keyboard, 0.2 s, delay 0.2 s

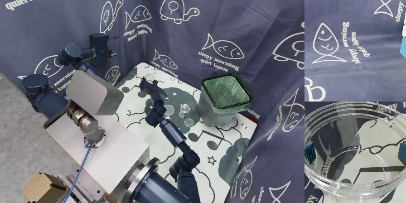R -21 816 737, -21 34 92, 81 58 -3, 79. L -210 599 808, 58 34 74, -19 94 -28, 92. Camera 1017, 0 82 58, 100 0 0

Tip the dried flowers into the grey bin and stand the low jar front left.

R> a27 f37 s13 q6 l9 x6 L> x1
